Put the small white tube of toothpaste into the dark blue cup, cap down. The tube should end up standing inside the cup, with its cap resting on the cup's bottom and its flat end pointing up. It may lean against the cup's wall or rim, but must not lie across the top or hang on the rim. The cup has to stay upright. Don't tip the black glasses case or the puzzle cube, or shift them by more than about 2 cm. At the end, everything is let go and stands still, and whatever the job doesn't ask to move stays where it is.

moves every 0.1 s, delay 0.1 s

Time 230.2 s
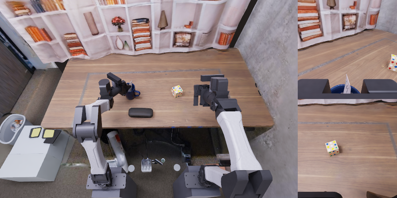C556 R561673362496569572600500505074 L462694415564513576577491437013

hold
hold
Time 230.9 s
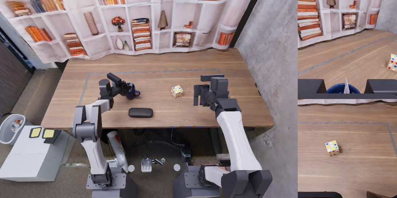C556 R561673362496569572600500505074 L462695415564514576577490437025

L500499500
L500499500500500500505
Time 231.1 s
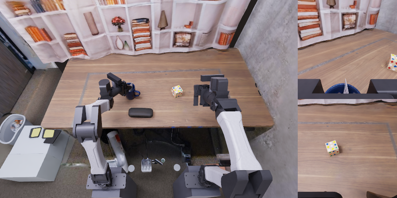C556 R561673362496569572600500505074 L462695415564514576577490437029

L500498500
L498490498
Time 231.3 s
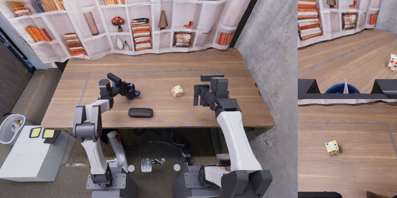C556 R561673362496569572600500505074 L462695415564514576577490437028

L496483496
L488471488
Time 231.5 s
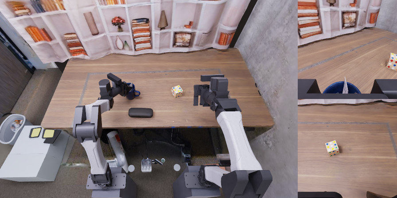C556 R561673362496569572600500505074 L462696414564516575577488437028

L481459481502500502500
L476456475501501505500
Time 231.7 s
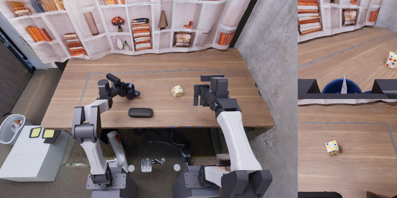C556 R561673362496569572600500505074 L459696411564520575577484439028

L476456476503502507500
L481461480505503508500
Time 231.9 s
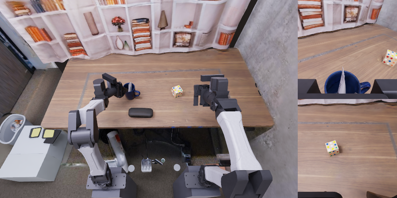C556 R561673362496569572600500505074 L454692406563525574578482440028

L489468488507503507500
L491472491508503506500
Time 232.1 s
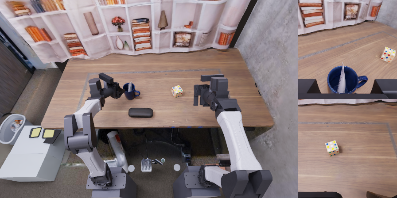C556 R561673362496569572600500505074 L452690403563528573578483440028

L491473492507502506500
L490473491506502505500
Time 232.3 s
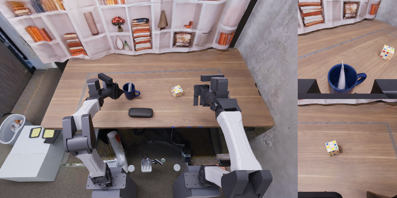C556 R561673362496569572600500505074 L451690401563530572577483439028

L491473493507502505500
L492473495508502505500
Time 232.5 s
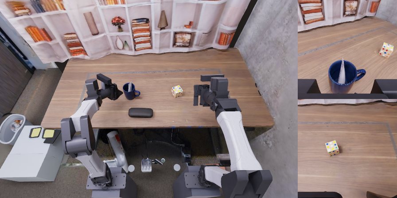C556 R561673362496569572600500505074 L449690399563531571578483439028

L493473497508501505500
L494473497508501504500
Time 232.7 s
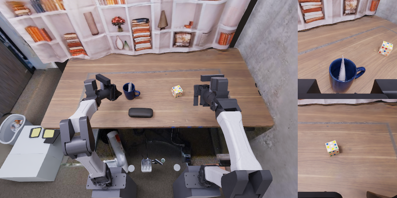C556 R561673362496569572600500505074 L448689398563532571578483439028

L494473497508501504500
L494474496507501504500
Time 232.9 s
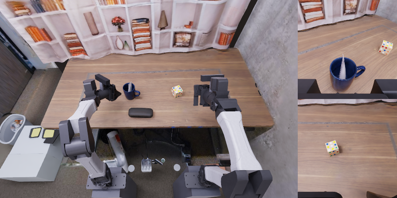C556 R561673362496569572600500505074 L447689397562533571578484439028

L496476498507502504500
L498476501508502503500
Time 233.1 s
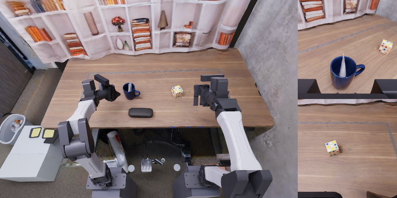C556 R561673362496569572600500505074 L446689396562534571578483439028

L499475503509501503500
L499475503508501503500
